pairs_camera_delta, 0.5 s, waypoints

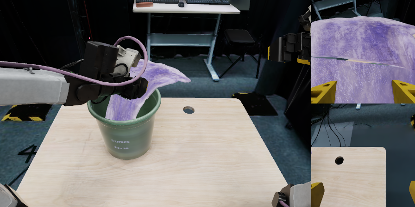R 364 -128 554, -22 2 98, 97 6 22, 94. L -67 -70 634, 43 -16 89, 87 33 -36, 57. Camera 563, 2 -77 -63

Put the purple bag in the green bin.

R: position x=+0 y=+0 z=+0 grip=+1 | L: position x=-37 y=-12 z=-95 rotation rx=+0.1 ry=-0.3 rz=-0.5 grip=+37
